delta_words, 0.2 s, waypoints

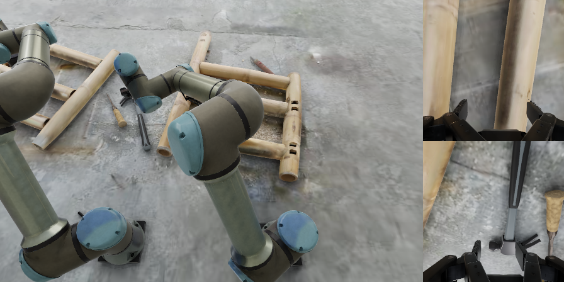R -287 835 741, -11 91 40, -95 3 -32, 54. L -754 835 797, 0 100 0, 25 0 97, 87. Camera 952, 2 85 52, 100 -2 0

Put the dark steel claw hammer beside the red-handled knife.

R left 26 up 1 near 37 tipaway 1 cw 1 tipleft 2 open 1 L right 0 open 1
